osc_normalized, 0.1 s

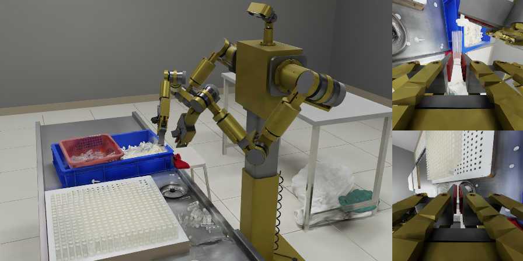R 490 -20 201, 28 68 -68, 1 -71 -71, 3. L 418 1 193, 1 -71 -71, 0 -71 71, 14. Camera 941 1679 894, -32 -88 -34, -94 34 0

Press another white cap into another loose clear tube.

[0.000, 0.007, 0.004, 0.005, 0.000, 0.000, 1.00, 0.007, 0.008, 0.009, -0.004, -0.002, 0.000, 0.82]
